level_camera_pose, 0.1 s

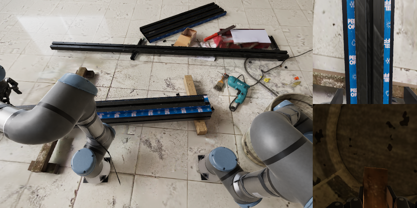R 632 936 237, -30 94 -16, 94 32 14, 36. L -736 722 467, 0 100 0, -8 0 100, 88. Camera 1021, -1 85 52, 100 2 0
R658734309470594484594532514036 L316680367500600500492500600088

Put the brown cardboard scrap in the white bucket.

R658733309470594484594532514054
